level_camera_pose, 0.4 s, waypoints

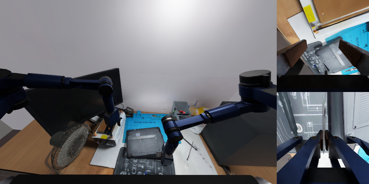R 165 701 219, 2 100 5, 14 -5 99, 4. L -151 559 347, 0 100 0, 47 0 88, 74. Base. Camera 730, 1 57 82, 100 -1 0
R541675305502600505514495599004 L462640337500600500547500588074 B500500500

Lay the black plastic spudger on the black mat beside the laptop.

R541676305502600505514495599020 L462640337500600500547500588075
